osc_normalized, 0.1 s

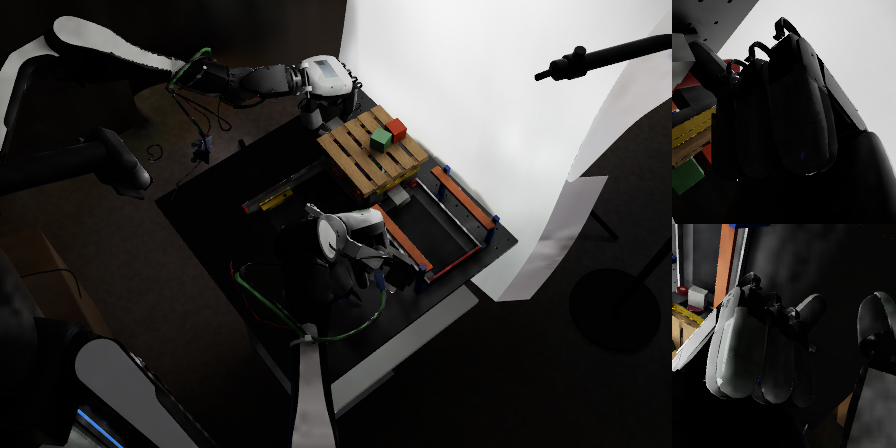R 349 -217 163, -31 -15 -94, -84 -42 35, 25, tips 37 97 70, 38 46 75, 23 74 6, 39 72 -7, 54 70 -20. L 596 128 45, 2 -65 -76, 99 -10 11, 27, tips 36 -100 74, 36 -46 77, 19 -74 13, 34 -73 0, 48 -73 -14. Camera 27 -540 1142, 33 39 -86, 76 -65 0

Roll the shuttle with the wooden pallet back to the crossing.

[0.000, 0.000, 0.000, 0.000, 0.000, 0.000, 0.35, 0.000, 0.000, 0.000, 0.000, 0.000, 0.000, 0.000, 0.000, 0.000, 0.000, 0.000, 0.000, 0.000, 0.000, 0.000, 0.002, -0.001, 0.000, 0.000, 0.000, 0.000, 0.74, 0.000, 0.000, 0.000, 0.000, 0.000, 0.000, 0.000, 0.000, 0.000, 0.000, 0.000, 0.000, 0.000, 0.000, 0.000]
